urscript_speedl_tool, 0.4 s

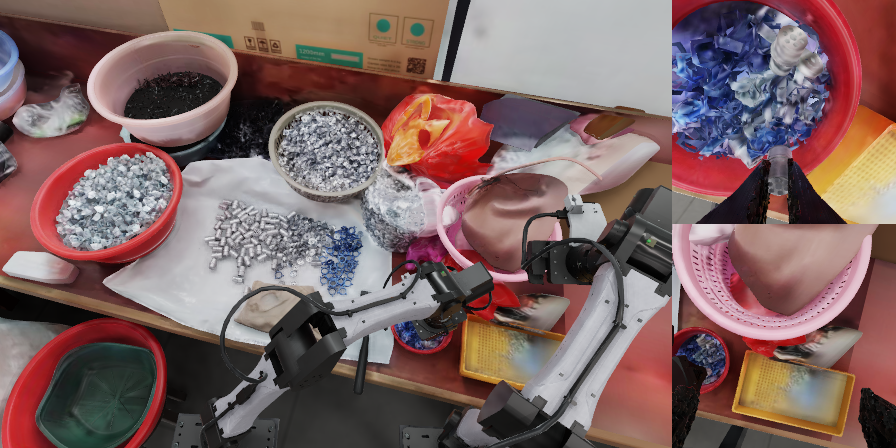R 377 624 328, 2 89 45, 100 -1 -3, 94. L 222 870 302, 19 98 6, 91 -20 37, 13. Camera 947, 0 84 55, 100 0 0

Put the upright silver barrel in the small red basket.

speedl(in_tool([0.000, 0.000, 0.000, 0.00, 0.00, 0.00]), a=5) # right
rq_move(0) # right
speedl(in_tool([0.000, -0.007, 0.021, 0.05, 0.01, 0.00]), a=5) # left
rq_move(186) # left
